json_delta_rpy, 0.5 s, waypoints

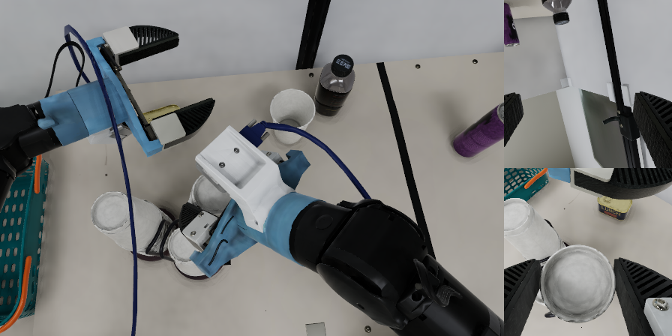R 287 0 284, 45 52 -72, 67 -73 -11, 62. L 455 20 304, 45 -86 -24, 89 40 20, 95. Camera 166 -40 720, 32 -3 -95, -11 -99 -1

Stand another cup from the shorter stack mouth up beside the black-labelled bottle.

{"right": {"position": {"x": 57.5, "y": -90.0, "z": 8.3}, "rotation": {"roll": 10.4, "pitch": 1.6, "yaw": -13.3}, "grip": 0.55}, "left": {"position": {"x": -9.6, "y": -9.2, "z": -1.8}, "rotation": {"roll": -0.1, "pitch": 0.0, "yaw": -2.3}, "grip": 1.00}}
